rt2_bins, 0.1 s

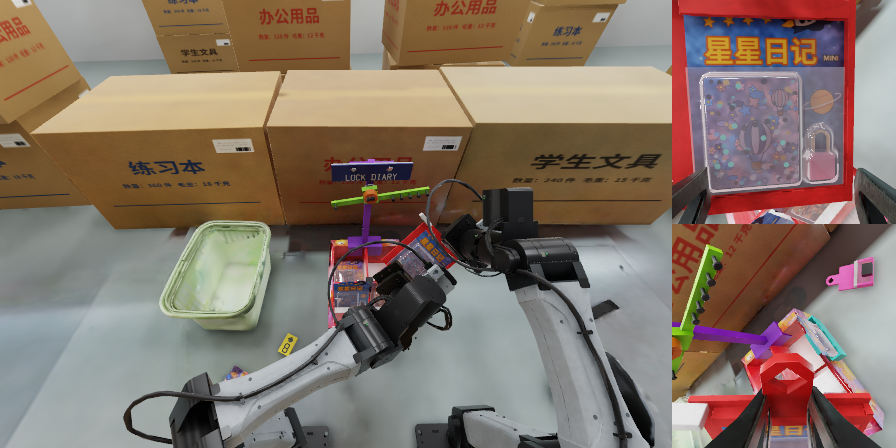R 322 -176 344, 72 10 -68, -45 -68 -58, 25. L 264 -88 281, 83 -37 -43, -56 -65 -51, 87. Camera -71 69 822, 68 1 -73, -1 -100 -2

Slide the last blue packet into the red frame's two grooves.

0 128 128 128 128 128 128 219 124 128 132 127 127 128 28
